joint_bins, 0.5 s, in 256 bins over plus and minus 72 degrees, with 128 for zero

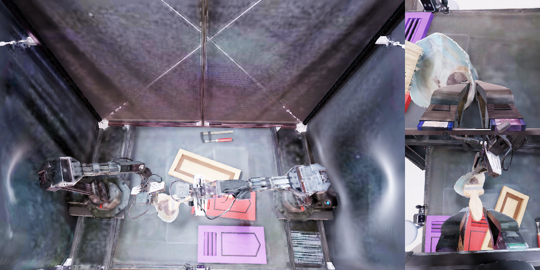R joints 6 8 -9 -5 55 5, -41 58 267, 0 57 -82, 100 4 2, 27. L joints 25 -13 55 -47 60 135, -37 221 100, -60 -22 -77, -16 98 -15, 5. Camera -217 4 1241, 43 0 -90, 1 -100 1

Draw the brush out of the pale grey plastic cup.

146 113 148 104 125 162 63 128 128 128 128 128 128 11
